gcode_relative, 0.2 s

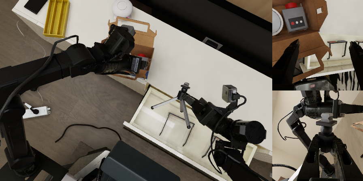R 418 -29 315, 9 97 23, 39 17 -90, 22. L 463 149 230, 50 -31 -81, 10 -91 40, 72. Camera 277 43 869, 15 9 -98, 51 -86 0

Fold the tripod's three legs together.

T1 G91 G1 X0.0 Y0.0 Z0.0 A0.0 B0.0 C0.0 S7.7
T2 G91 G1 X-12.1 Y-10.4 Z11.1 A-6.5 B-1.8 C-4.7 S30.8
